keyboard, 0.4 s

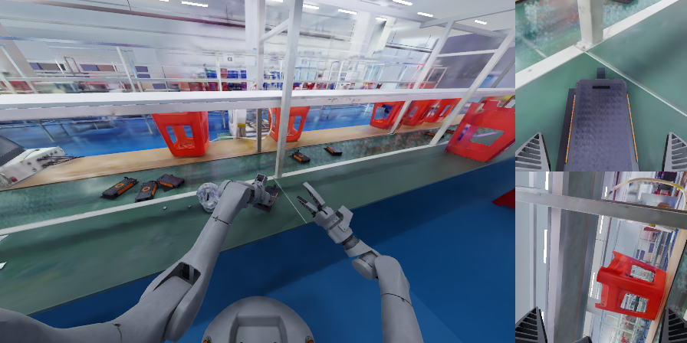R 215 449 502, -56 -28 78, 2 94 35, 119. L 62 571 602, 33 67 67, 90 -1 -43, 119. Base. Camera 640, 1 56 83, 100 -2 0

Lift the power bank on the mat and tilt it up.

R> x1 L> d15 f38 w34 k3 j2 x1
